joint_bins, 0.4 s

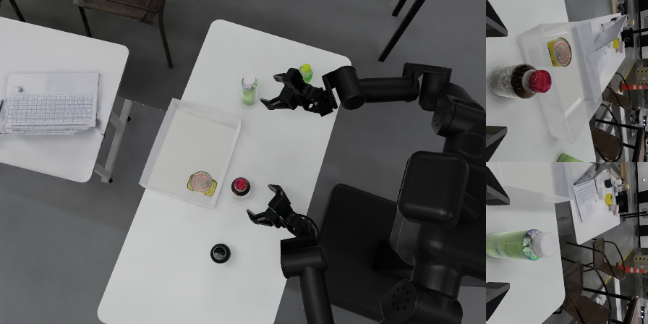R joints -2 -41 14 -113 -60 31 -42, 531 -309 170, 86 -14 -50, -16 -99 -1, 88. L joints -23 44 -61 -118 60 22 44, 446 48 137, 80 -32 -51, -37 -93 0, 98. Camera 410 282 1540, 8 -23 -97, -94 -33 0

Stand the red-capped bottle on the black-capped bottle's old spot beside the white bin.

128 128 128 128 128 128 128 211 128 128 128 127 128 128 128 234
